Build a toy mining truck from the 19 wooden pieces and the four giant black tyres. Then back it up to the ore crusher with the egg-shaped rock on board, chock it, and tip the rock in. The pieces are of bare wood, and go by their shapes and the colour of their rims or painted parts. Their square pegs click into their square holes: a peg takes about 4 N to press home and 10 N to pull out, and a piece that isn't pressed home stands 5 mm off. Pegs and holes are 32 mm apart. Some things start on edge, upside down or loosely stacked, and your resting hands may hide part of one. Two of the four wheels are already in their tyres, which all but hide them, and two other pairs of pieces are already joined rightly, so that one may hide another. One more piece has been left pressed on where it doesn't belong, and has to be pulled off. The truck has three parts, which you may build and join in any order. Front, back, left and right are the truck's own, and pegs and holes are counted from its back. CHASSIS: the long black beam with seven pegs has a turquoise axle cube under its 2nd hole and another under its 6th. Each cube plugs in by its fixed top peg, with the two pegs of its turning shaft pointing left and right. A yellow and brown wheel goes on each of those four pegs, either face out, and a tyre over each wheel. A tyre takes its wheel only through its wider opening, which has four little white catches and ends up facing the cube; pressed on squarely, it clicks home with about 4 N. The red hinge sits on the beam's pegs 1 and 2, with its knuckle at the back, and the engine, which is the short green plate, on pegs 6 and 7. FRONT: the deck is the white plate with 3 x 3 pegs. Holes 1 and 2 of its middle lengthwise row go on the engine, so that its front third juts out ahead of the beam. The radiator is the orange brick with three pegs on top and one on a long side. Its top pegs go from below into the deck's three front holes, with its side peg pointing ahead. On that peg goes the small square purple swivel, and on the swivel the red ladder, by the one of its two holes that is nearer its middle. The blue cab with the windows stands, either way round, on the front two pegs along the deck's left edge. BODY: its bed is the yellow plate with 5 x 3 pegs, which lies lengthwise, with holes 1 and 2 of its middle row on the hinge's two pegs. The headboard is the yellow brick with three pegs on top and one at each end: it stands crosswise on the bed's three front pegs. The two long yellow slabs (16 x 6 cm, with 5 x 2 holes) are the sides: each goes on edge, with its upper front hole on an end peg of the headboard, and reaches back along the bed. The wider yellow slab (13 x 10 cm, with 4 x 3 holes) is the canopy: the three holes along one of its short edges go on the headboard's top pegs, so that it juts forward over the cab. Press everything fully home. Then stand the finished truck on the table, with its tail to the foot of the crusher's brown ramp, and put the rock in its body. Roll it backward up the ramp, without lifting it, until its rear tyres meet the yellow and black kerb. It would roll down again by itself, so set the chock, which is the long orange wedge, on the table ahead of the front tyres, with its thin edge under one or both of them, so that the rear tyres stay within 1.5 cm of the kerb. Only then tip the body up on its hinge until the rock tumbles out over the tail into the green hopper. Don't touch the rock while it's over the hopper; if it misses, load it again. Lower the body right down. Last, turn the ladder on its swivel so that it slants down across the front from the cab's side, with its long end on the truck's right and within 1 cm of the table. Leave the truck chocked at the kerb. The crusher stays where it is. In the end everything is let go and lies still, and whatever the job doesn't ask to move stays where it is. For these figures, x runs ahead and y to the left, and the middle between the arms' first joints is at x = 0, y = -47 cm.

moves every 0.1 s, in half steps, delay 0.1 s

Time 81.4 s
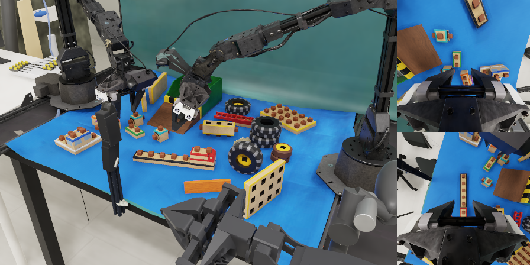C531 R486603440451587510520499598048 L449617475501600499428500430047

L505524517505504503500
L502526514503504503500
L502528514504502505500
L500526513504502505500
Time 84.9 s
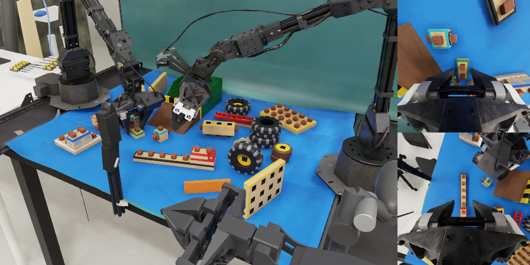C531 R486603440451587510520499598048 L452633479499600501427501432047

hold
hold
hold
hold
L498500501499502498460
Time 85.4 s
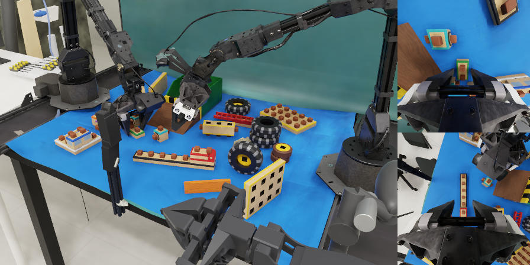C531 R486603440451587510520499598048 L452634479499600501427501432047

L500500500499502498460
L500500500500500500468
L500498500500500500470
L500498500500500500470
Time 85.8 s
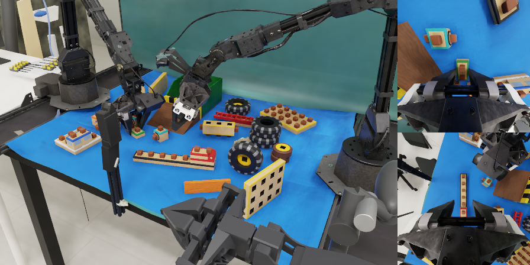C531 R486603440451587510520499598048 L452634479499600501426501432031

L500498500500500500470
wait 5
R508502500 L501470498
R516500499 L501442496
R531500493 L518428457497480497490
R539494492 L532428419497462497490
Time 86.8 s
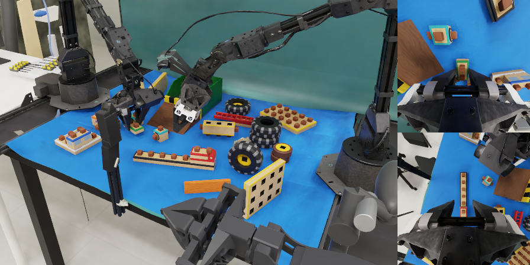C531 R489604439452587510520499598048 L452627478498600502429501429031

R542490494 L541448387497448497490
R543492491 L544472376499444498490
R543492491 L546494369499442498490
R543494491 L546506369498440499490
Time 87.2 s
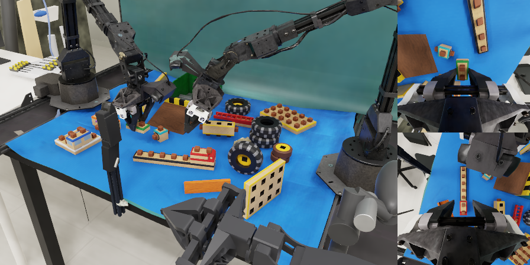C531 R496603438452587510520499598048 L460621458499600502459501409031

R535496492 L537516399498456499490
R525496494 L525522432498472499490
R516500497 L516512462498486499490
R508498498 L508502479498494499490
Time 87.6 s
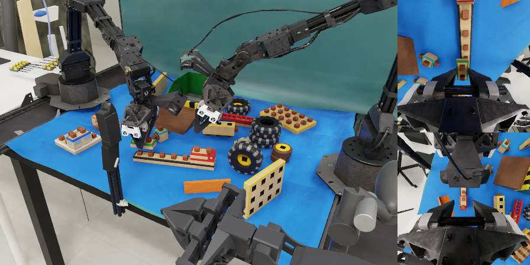C531 R500603437451587510520499598048 L464625446498600502479502402031

R504498499 L507496488
L503494491
L503494491
L503492491
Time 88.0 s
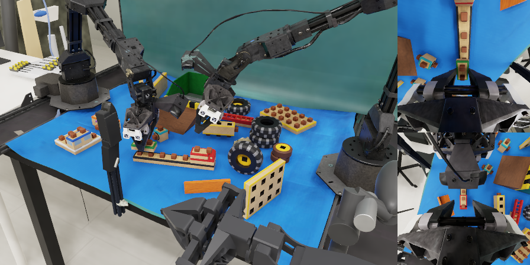C531 R500603437451587510520499598048 L464625445498600502479501402031

L503494491
L503496495
hold
hold
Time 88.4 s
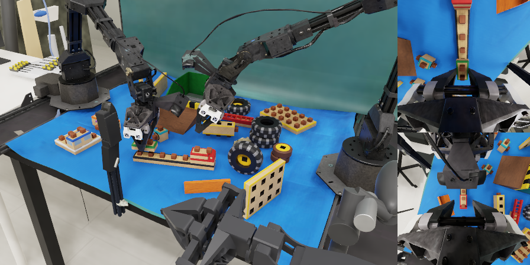C531 R501603437451587510520499598048 L465625444499600501479501402031

hold
L500504500
L498508501502500499490
L499510502
L499508502
L499506502
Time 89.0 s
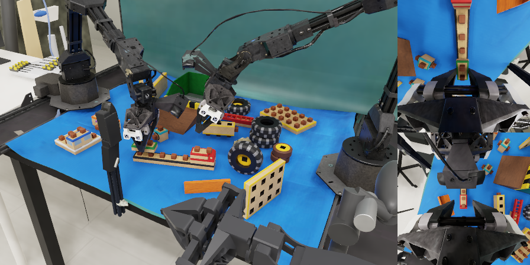C531 R501603437451587510520499598048 L465625444499600501480501402031

L499508502
L499508502
L499506504
L499504504
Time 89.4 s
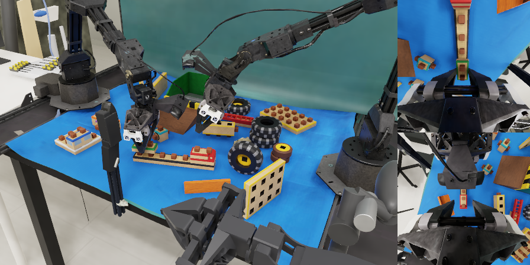C531 R501603437451587510520499598048 L465626444499600501480501402031

L499506504
L499506504
L497506505
L497504505
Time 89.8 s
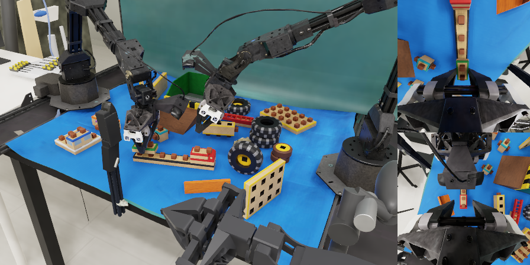C531 R501603437451587510520499598048 L465626444499600501479501402031

L497504505
L499504504
L499504502
hold
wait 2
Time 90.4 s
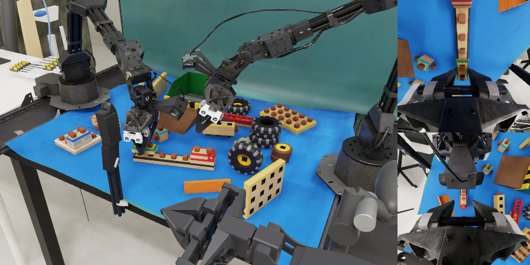C531 R501603437451587510520499598048 L465627444499600502479501402031

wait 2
L502500499
L500502500
hold
L501504502
L500504500
L499502498
L500504500
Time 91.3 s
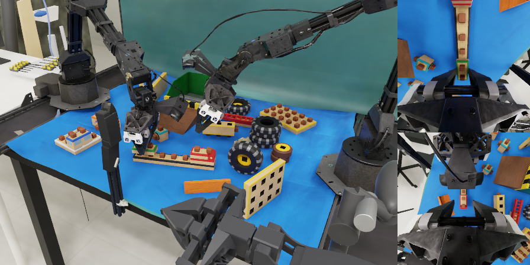C531 R501603437451587510520499598048 L465628444499600501479501402031

L500504500
L500506500
L501504502
hold
hold
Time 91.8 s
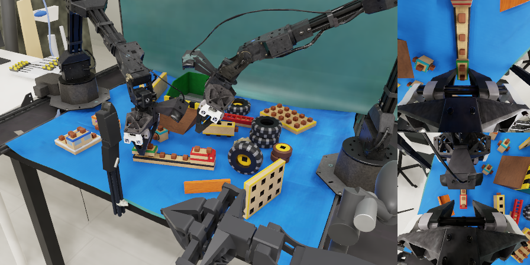C531 R501603437451587510520499598048 L465628444499600502479501402031

hold
L500506500
L500512500
L500516500
L500518500
L500522500
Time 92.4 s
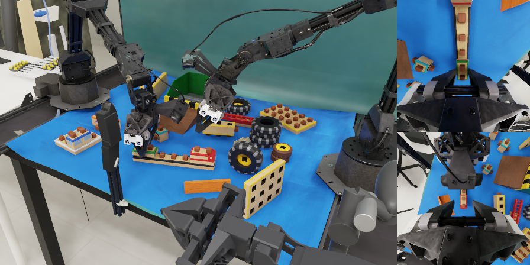C531 R501603437451587510520499598048 L465629444499600501479501402031

L500524500
L500520500
L498516501
L498516501
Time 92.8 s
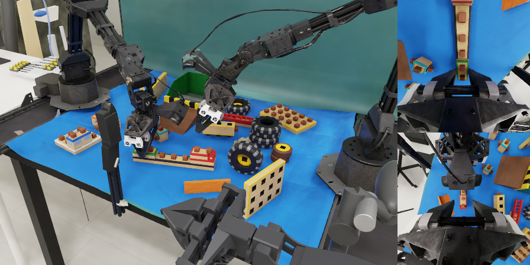C531 R501603437451587510520499598048 L465630444499600501479501402031

L498516501
L501508502
L501498502
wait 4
L501500498500500500518
L501498498500500500518
L501498498500500500515
L503498497
L503496495
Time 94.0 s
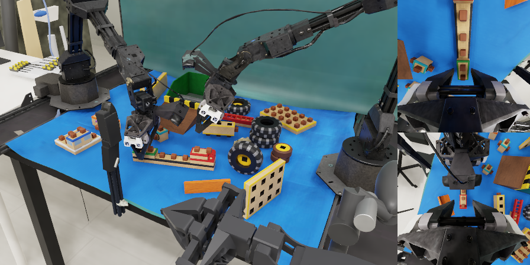C531 R501603437451587510520499598048 L464631444499600502479502402047

L503496495
L503496497
hold
hold
L500484500
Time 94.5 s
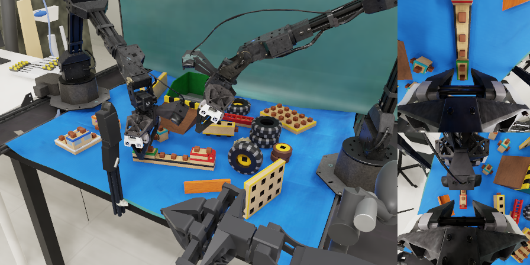C531 R501603437451587510520499598048 L465630444499600502479502402047

L500466500
L500450500
L502440499
L502452499
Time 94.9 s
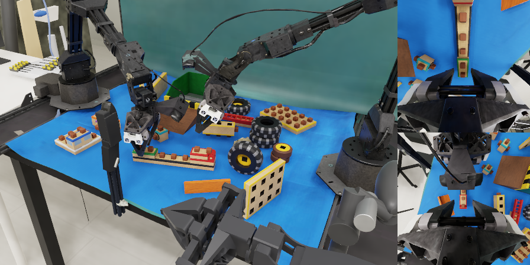C531 R501603437451587510520499598048 L464625444498600503479503402047

L502470499
L501482498
L501484498
L501486498
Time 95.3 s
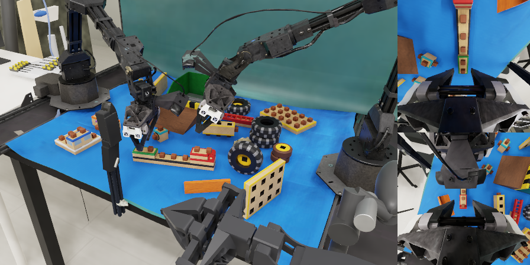C531 R501603437451587510520499598048 L464623444498600503479502402047

L501486498
L501488498
L499492498
L502496499
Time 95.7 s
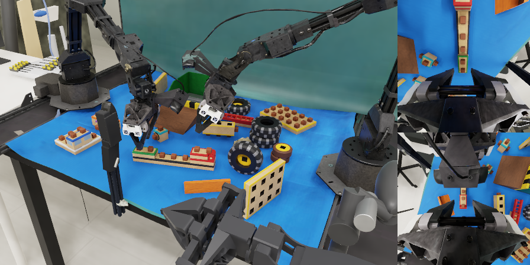C531 R501603437451587510520499598048 L465622444499600502479502402047

hold
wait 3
L475492522
L453482543
L437470584499498496500
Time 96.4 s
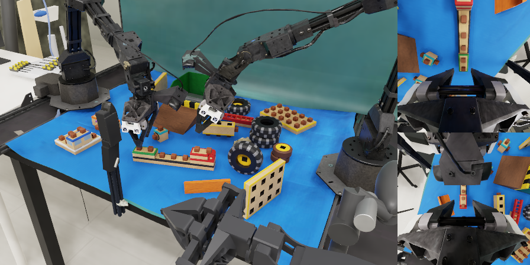C531 R501603437451587510520499598048 L462619447500600501480501402047

L431466611500498494500
L459468635501498489500
L488476648500498487500
L543490642501494483500
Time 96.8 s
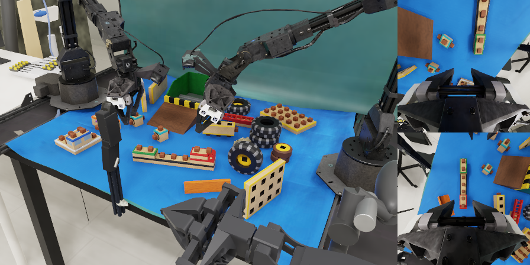C531 R501603437451587510520499598048 L454611467507600498480499402047

L581500630501494483500
L612518596502494485500
L630528570502494485500
L641540531501496489500
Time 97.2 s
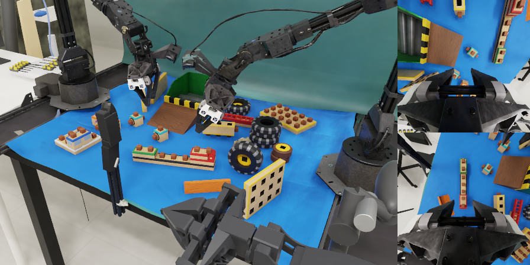C531 R501603437451587510520499598048 L472610484519598497483500401047

L646544506501498489500
L644550478502500493500
L638554461501500496500
L604548456
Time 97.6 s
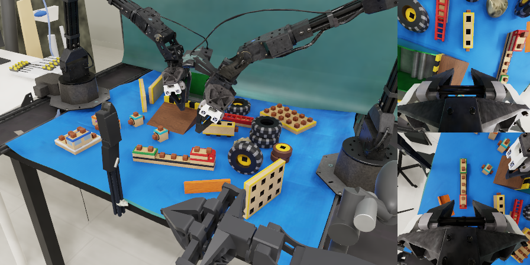C531 R501603437451587510520499598048 L498615481526597496484500401047

L573542464
L536530481
L515524493
L504518499
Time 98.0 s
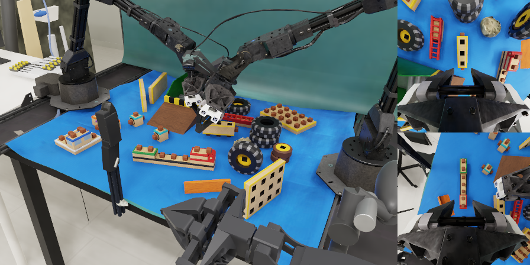C531 R501603437451587510520499598048 L507618476526596496484500401047

L501516502
L499514502
L499514502
L501512502
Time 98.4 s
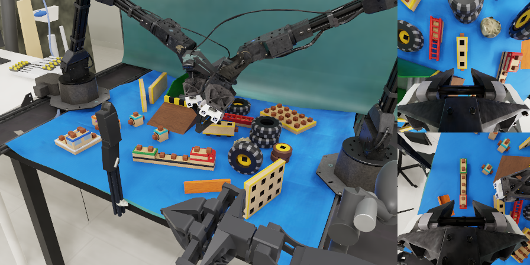C531 R501603437451587510520499598048 L507619476526597496484500401047

L500508500
hold
hold
hold
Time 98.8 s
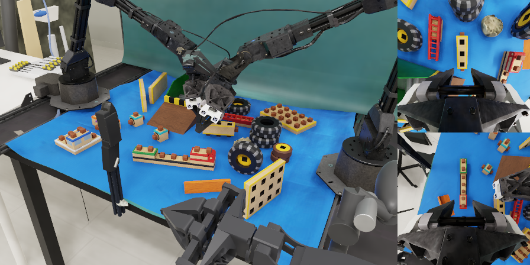C531 R501603437451587510520499598048 L507620476525597496484500401047

L505514503
L507526504
L511534503
L511534503
L510530505
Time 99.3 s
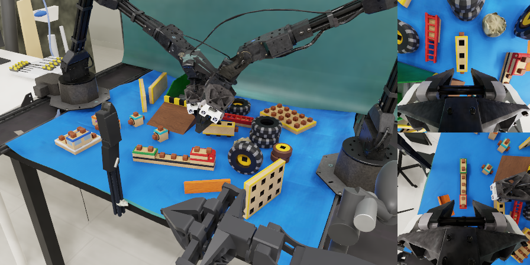C531 R501603437451587510520499598048 L508626476525597496484500401047

L507516504
L507514504
L507514502
L506516505
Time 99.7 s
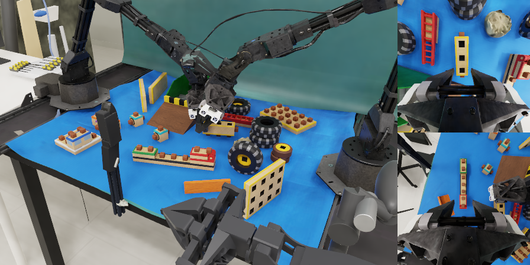C531 R501603437451587510520499598048 L509629476525597496484500401047

L507514504
L507512504
L506512505
L504508505
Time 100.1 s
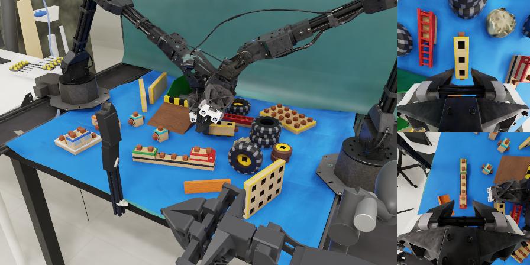C531 R501603437451587510520499598048 L509631476525597496483500401047

L504504505
L504500505
L501500504
L503500503
L503500503
L503500503
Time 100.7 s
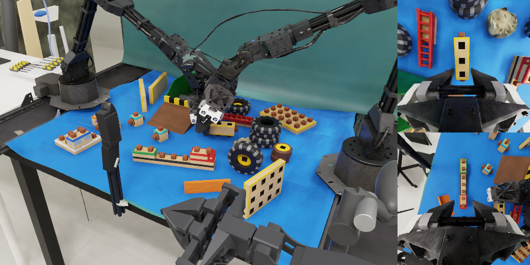C531 R501603437451587510520499598048 L510631476525597496484501401047

hold
hold
L500500500500498500460
L500498500500498500460
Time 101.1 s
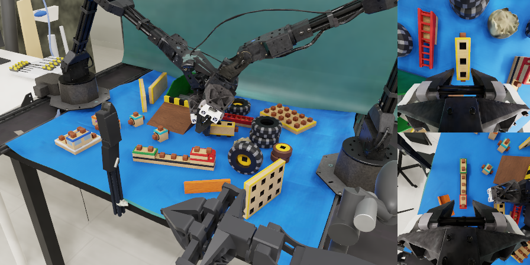C531 R501603437451587510520499598048 L510631477525597497484501401034

L500498500500498500467
L500498500500500500470
L499498498500500500470
L499498498500500500470
